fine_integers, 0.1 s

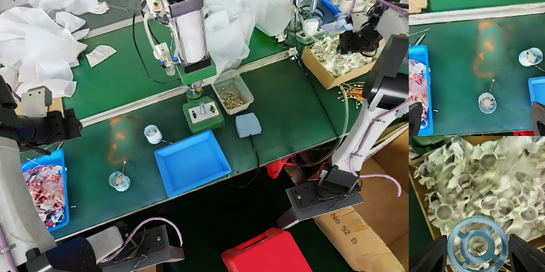R 413 -560 148, 47 -10 -88, -21 -98 0, 51. L 275 353 312, 49 1 -87, -1 -100 -1, 90. Camera -110 30 809, 46 -3 -89, -26 -96 -10
41251,-55987,14799,29789,-3225,7627,5070,27479,35300,31199,-30304,151,-7878,8960

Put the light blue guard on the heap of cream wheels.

41441,-56448,13837,29760,-3173,7639,4554,27468,35299,31210,-30304,151,-7880,8960
